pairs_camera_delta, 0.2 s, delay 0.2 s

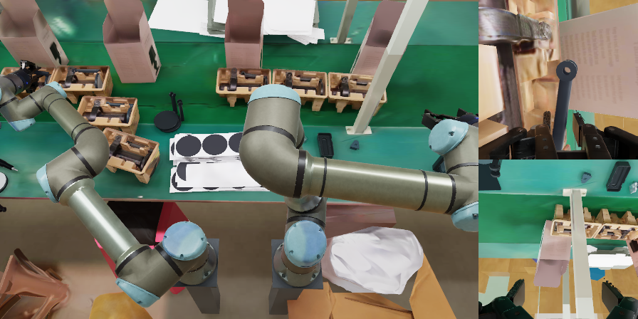R 555 -129 996, 0 -45 89, -100 1 1, 87. L -841 -367 1522, 5 -48 88, 8 -87 -48, 28. Camera 1218, -1 -52 -85

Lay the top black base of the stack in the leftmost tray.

R: position x=+0 y=+0 z=+0 grip=+1 | L: position x=+0 y=+2 z=-4 grip=-1
